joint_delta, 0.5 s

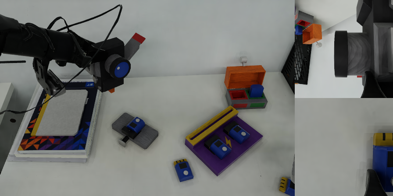R joints -14 90 -29 32 31 -103, 228 -296 17, 15 23 -96, 88 -48 2, 33. L joints 0 102 -86 -58 52 -103, 467 158 237, 51 -65 -57, 76 64 -6, 38. Camera 6 29 581, 67 3 -74, 0 -100 -4

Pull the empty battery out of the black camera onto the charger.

R498499502496505502520 L500500500500500500484
